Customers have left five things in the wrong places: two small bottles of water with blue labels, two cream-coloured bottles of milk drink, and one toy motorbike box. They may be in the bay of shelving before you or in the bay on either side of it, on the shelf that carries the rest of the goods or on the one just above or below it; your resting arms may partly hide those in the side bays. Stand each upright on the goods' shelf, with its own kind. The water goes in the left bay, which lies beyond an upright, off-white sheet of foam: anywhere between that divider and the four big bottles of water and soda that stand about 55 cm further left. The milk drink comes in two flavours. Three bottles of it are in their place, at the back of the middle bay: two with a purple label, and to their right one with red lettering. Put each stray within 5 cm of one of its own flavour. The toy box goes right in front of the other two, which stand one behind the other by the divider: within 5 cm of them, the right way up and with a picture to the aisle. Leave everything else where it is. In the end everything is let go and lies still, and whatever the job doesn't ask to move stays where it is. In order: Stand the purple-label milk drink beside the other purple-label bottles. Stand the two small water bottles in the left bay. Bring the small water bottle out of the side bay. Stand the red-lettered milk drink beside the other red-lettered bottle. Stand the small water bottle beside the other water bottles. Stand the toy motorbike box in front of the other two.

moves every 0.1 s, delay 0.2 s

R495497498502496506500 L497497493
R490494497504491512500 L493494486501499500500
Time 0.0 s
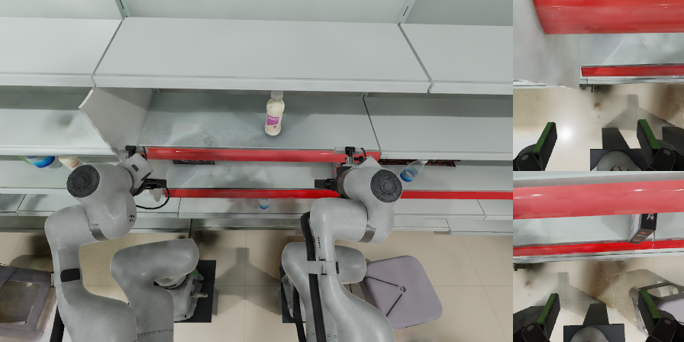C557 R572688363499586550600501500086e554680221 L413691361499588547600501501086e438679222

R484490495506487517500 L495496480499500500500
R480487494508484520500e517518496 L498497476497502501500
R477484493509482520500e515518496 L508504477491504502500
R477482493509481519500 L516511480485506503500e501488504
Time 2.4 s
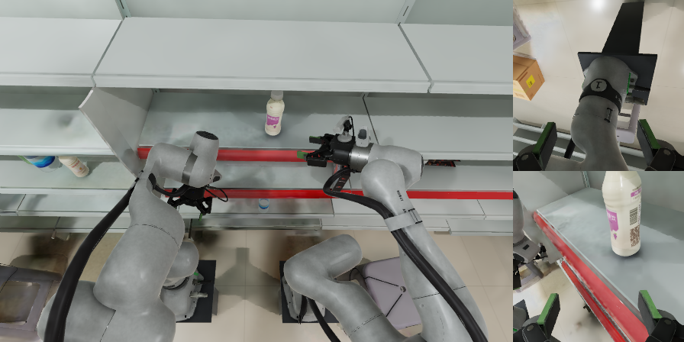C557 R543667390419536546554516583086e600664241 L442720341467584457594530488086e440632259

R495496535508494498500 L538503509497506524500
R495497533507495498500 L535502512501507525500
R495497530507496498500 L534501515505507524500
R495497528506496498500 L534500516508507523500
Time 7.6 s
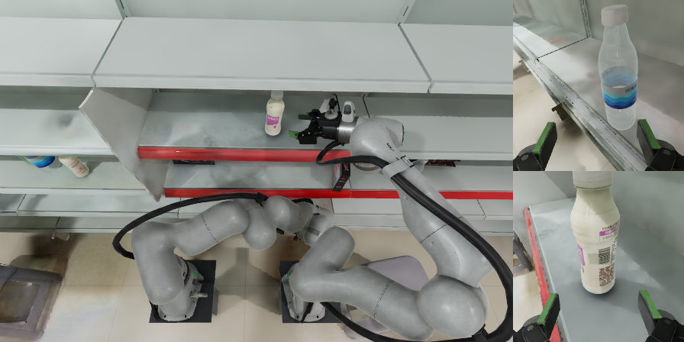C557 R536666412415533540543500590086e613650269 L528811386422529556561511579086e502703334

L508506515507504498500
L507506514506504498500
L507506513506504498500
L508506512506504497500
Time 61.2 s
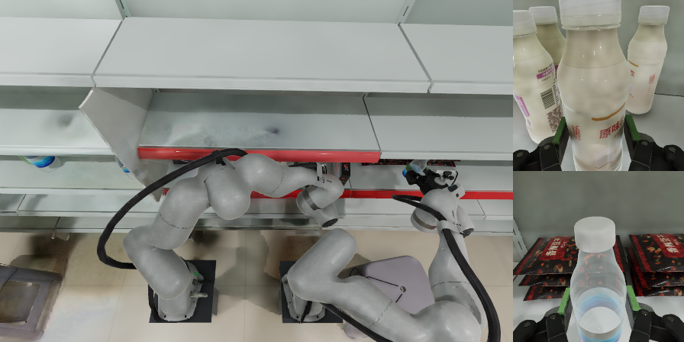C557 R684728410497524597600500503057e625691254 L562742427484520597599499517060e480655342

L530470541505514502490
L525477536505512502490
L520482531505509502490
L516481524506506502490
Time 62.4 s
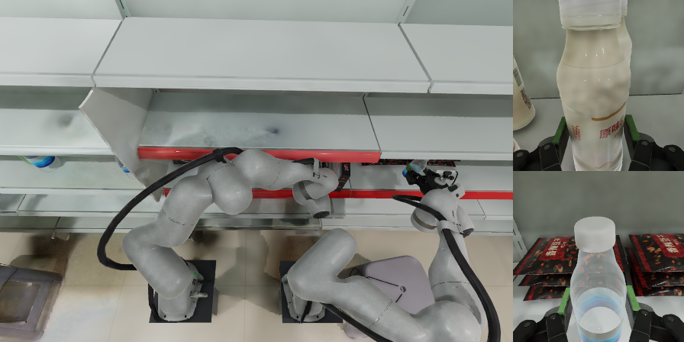C557 R684728410497524597600500503057e625691254 L571746437500518598600501500060e480659347

L506498511503501500490
L506498510503501500490
L506498510503502500490
L506498510503502500490
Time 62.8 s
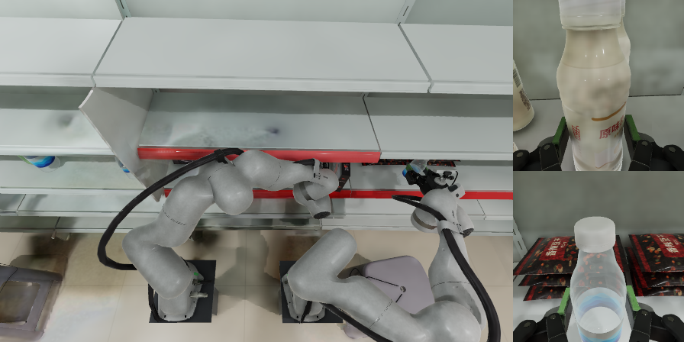C557 R684728410497524597600500503057e625691254 L571746437500517599600501500060e481660347

L505498510503501500490
L505498510
L505498510
L505498510
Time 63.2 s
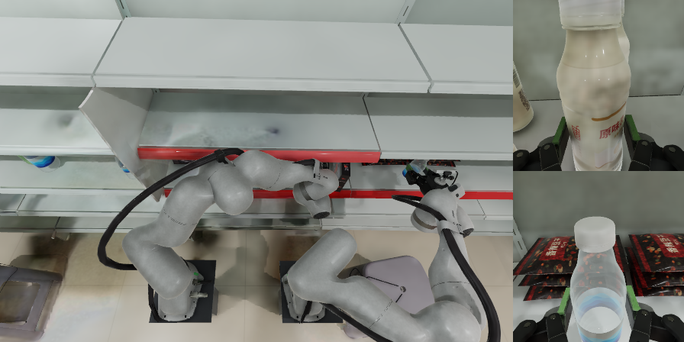C557 R684728410497524597600500503057e625691254 L572746437500516599600501500060e481660347

L505498510
L505498510
L505498510502501499526
L505498510502501499526
L505498510502501499526
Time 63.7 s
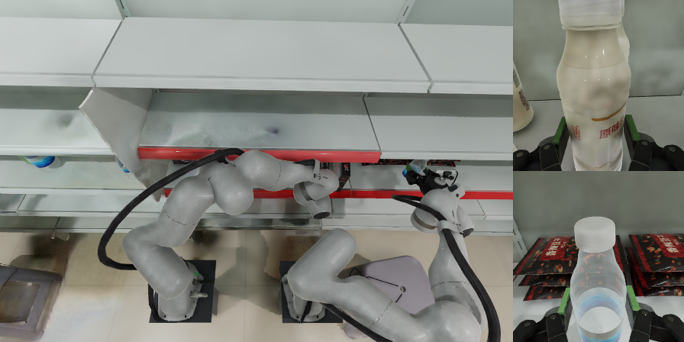C557 R684728410497524597600500503057e625691254 L572746437500516599600501500060e481660347

L505494510502501499519
L507486510503502499511
L507484507503502499500
L505487503
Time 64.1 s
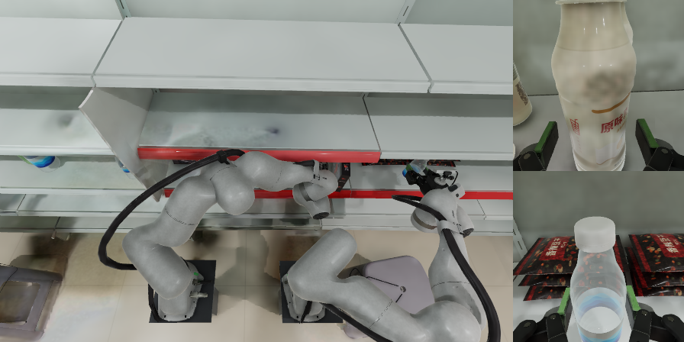C557 R684728410497524597600500503057e625691254 L572748439500516599600501500086e482662348

L502492500
L500496498
L498497498
L497498499
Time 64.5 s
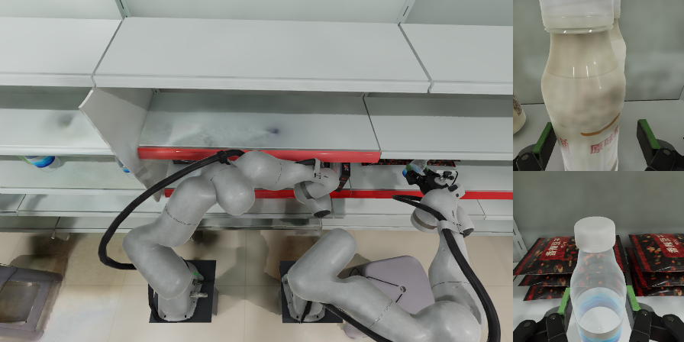C557 R684728410497524597600500503057e625691254 L574746440501515599600500499086e482662347

L497498499
L497498499
L498499488
L498499478
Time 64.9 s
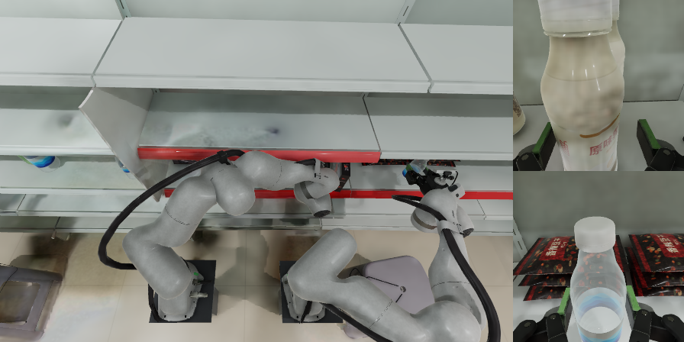C557 R684728410497524597600500503057e625691254 L574745440501514599600500499086e482662347

L499498468
L498497462
L494497462
L490498464499497500500
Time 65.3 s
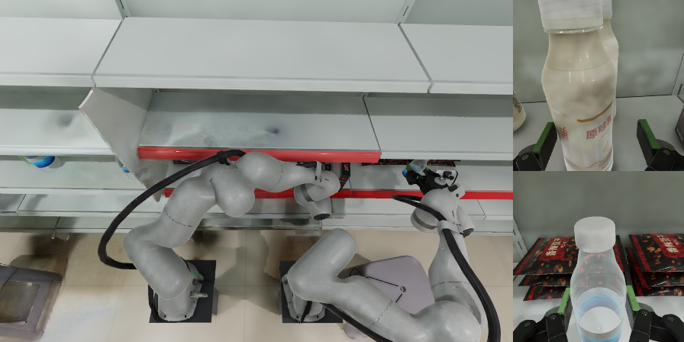C557 R684728410497524597600500503057e625691254 L575745435503515599600501496086e482660346

L482502472495496504500
L475505479492496507500
L467508486488496512500
L463511489484498516500
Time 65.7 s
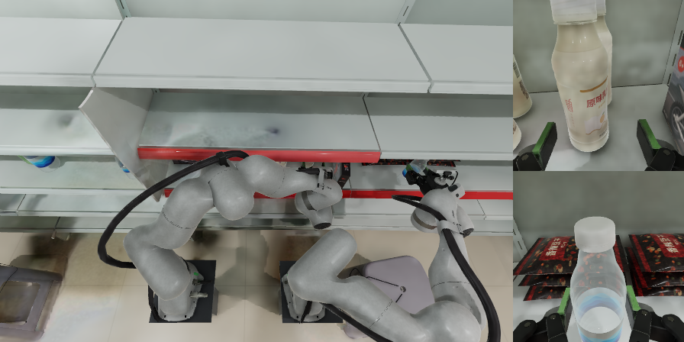C557 R684728410497524597600500503057e625691254 L574746426504517599600503496086e482657343

L459511490482499518500
L456510488481500519500
L455506484481500519500
L455503481481501519500
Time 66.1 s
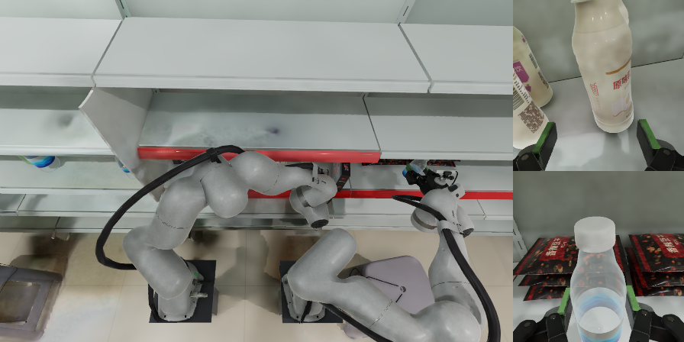C557 R684728410497524597600500503057e625691254 L563750424498531595598520495086e476650342

Re500495502 L457499477481502519500
Re500494502 L458496475481502520500
L459493471482503520500
L461491468482504520500
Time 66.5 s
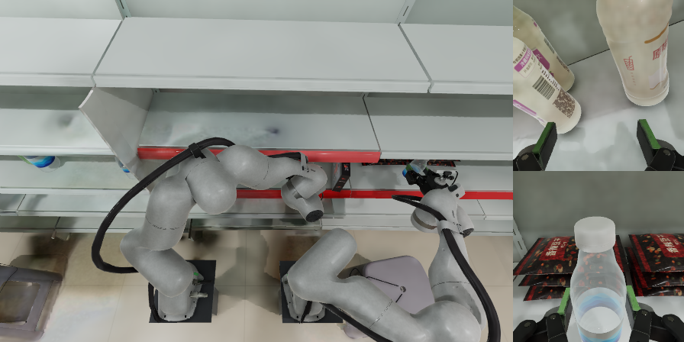C557 R684728410497524597600500503057e625691254 L552751421492545589593536490086e470644341

L462490464483505520500
L463489462483506520500
R494500493499498499490 L465488460484506520500
R489500486499496499490 L465487459484507520500
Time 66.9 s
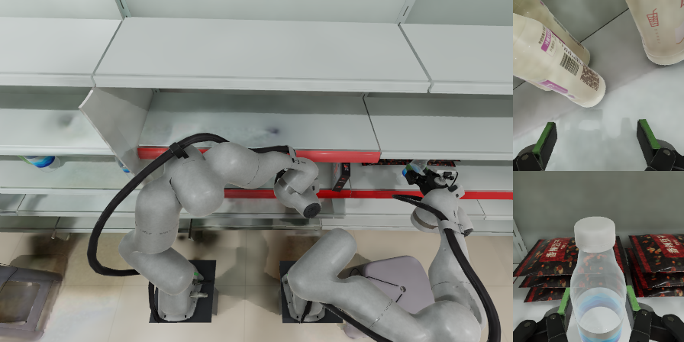C557 R684728410497523597600500503057e625691254 L541750414485556581583552480086e463636336

R478499475500493500490 L467485459484507520500
R469497464501490500490 L468483459485507519500
R471497466501491500490 L477485469488506514500
R468496463501490500490 L479484472490506513500
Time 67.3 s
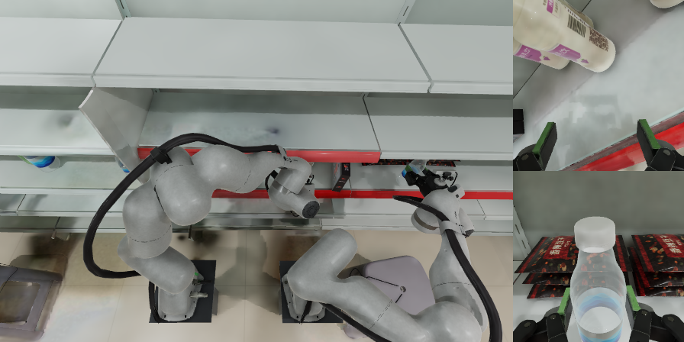C557 R681728407493524597600499507057e622690251 L530747402476565573568565465086e456630328

R464495463501490500490 L480484472490505513500
R459495462502489499490 L479484470489505513500
R455495462501488499490 L478480470489505513500
R452494463501487499490 L477477470489505514500
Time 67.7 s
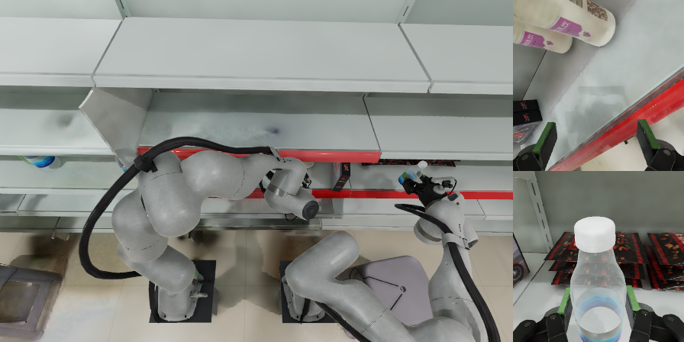C557 R673727398485522596599499515057e615689243 L524743395472568568557569455086e452626320

R451494465501487499490 L476474470489505514500
R462496474500490499490 L481479477492503511500
R460496478500490499490 L480477478492503510500
R456496480499488498490 L479476477491502510500
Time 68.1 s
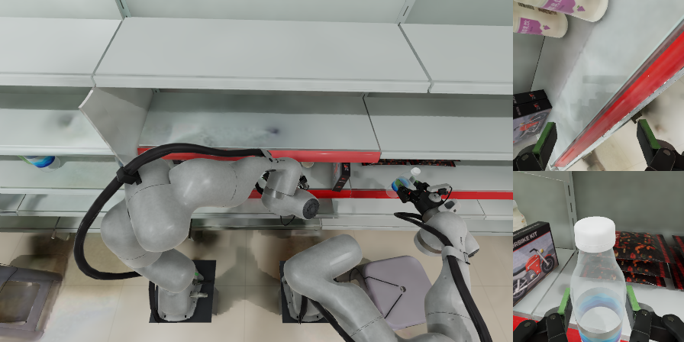C557 R662725390476521595597498525057e608689237 L519739388467571563549570447086e448623313

R450495479499486498490e478492485 L476473475490502511500
R460496482499489499490 L481477480492502509500
R460497482499489499490 L480474480492502508500
R456496483499488499490 L478473479490502508500
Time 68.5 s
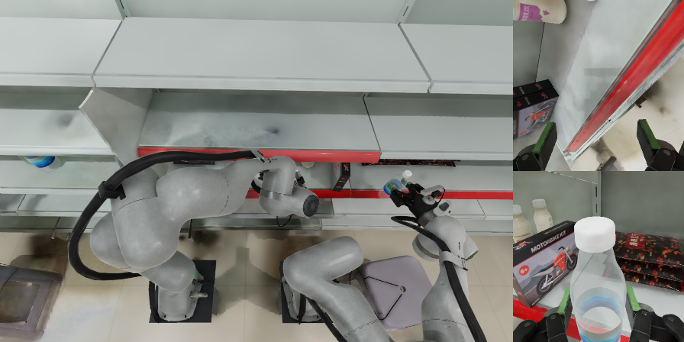C557 R651724386466521592594497535057e603687233 L514733384463572558542569441086e444621305

R450495482499486499490 L475469478489501508500
R460496485499489499490 L480475482491501506500
R459496485498489499490 L479472482490501505500
R456496484498488499490 L477471480488500504500
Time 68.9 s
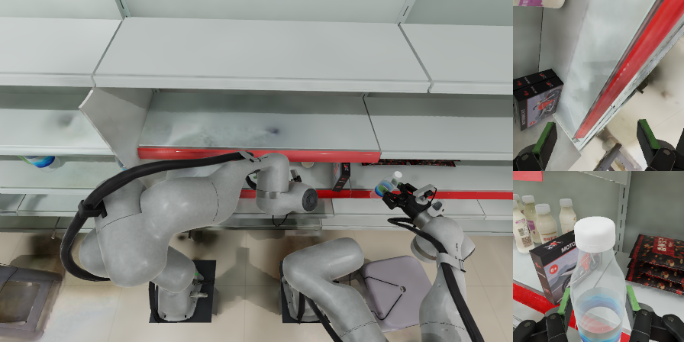C557 R639722384456522587589497545057e599685232 L508726380460575553538566436086e440620297

R450495484498486499490 L474467479486500503500
R461497486498489499490 L480474482489500502500
R460497486498489499490 L479472482488501500500
R458496485498488500490 L476471481487501498500
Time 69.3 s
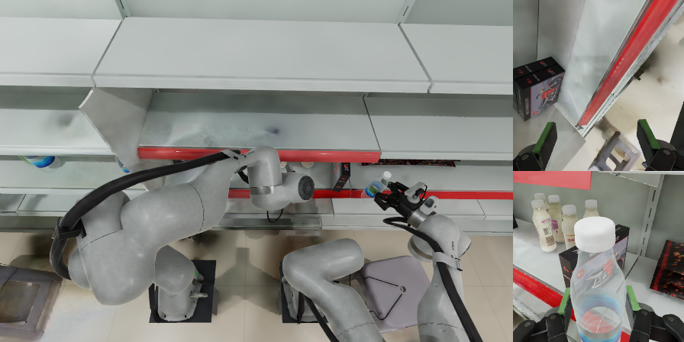C557 R626720382446524581583497556057e597683231 L501716378458579545538560430086e434620288

R452495484498486500490 L472467480485500497500
R463496486498489500490 L478473482488501498500
R462496486498489500490e491507493 L478472482488501496500
R459495485498488499490e492508493 L478472481487502494500
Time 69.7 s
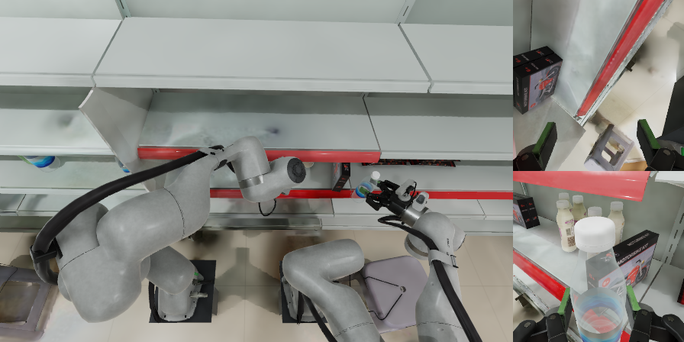C557 R616719381438525574576497565057e596681231 L494709376460584537541552425086e428621282

R453494484498486500490 L474469480486502492500
R463493486498490500490 L480476483488502494500
R462492487498490501490 L480475482489503493500
R460492486498489501490 L480474481489504491500
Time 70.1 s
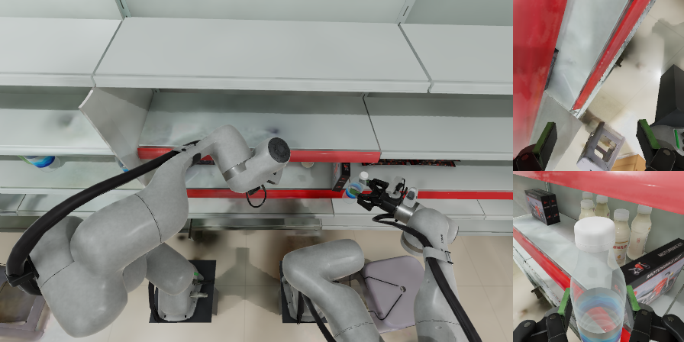C557 R604718380429527566567497574057e596680231 L487700375466590529545542421086e420623277

R454491484498487500490 L477471480489504489500
R464492487498490501490 L483477482491504492500
R463491487498489500490 L482476481492505491500
R461491486498488500490 L483476480492505490500
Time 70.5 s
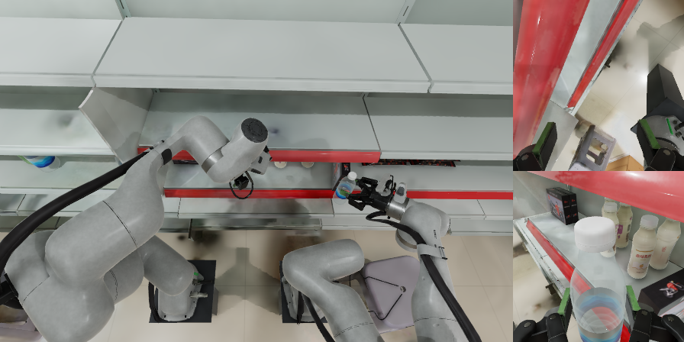C557 R592717378423529557558497581057e595680231 L479692373476595522549531418086e413626271

R455489485499486500490 L479474480491505488500e482515479
R465490489499489501490 L485480482493505491500e488512483
R464489489499488501490 L484478482494505490500
R461487488499487501490 L483477481495506489500
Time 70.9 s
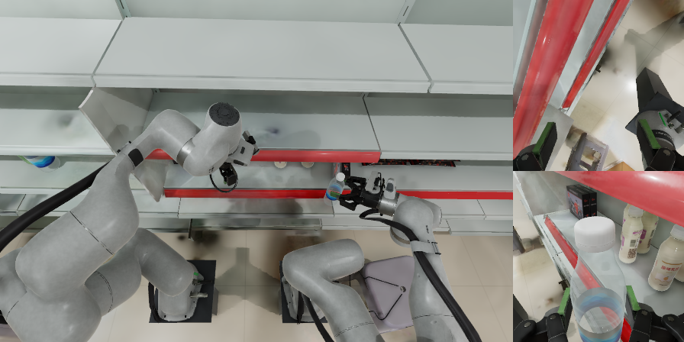C557 R581715375417531547548497587057e596679232 L473684371488598518550521416086e406630266

R455485486499486501490 L479475481495506487500
R465486488499489502490 L483481483495505490500
R464485487500489502490 L483480482496506490500
R462483485500488502490 L483479481497506489500
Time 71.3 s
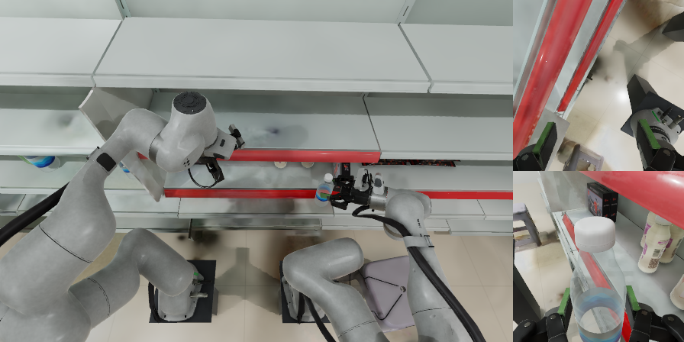C557 R569715374413534536537497593057e599678233 L466677369501599516550513414086e400634262

R456481483500486502490 L481477480498507487500
R466482487500489503490 L486482482498506490500
R465482486500489503490 L485482481499506490500
R463481485501488502490e513510507 L484481480499507489500
